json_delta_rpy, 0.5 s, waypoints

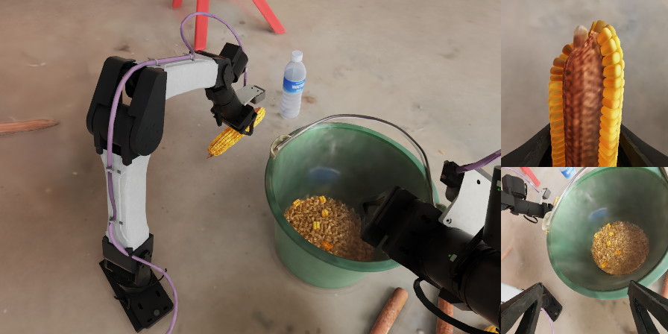R 300 44 363, 35 67 -65, 48 -73 -49, 77. L 418 502 104, 36 -3 -93, 13 -99 8, 49. Camera 35 6 725, 40 48 -79, 77 -63 1

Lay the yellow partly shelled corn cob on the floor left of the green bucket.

{"right": {"position": {"x": -1.8, "y": 1.1, "z": -2.5}, "rotation": {"roll": -0.5, "pitch": 0.2, "yaw": 0.1}, "grip": 0.84}, "left": {"position": {"x": -5.6, "y": 4.5, "z": -65.0}, "rotation": {"roll": 4.8, "pitch": 5.3, "yaw": -0.1}, "grip": 0.08}}
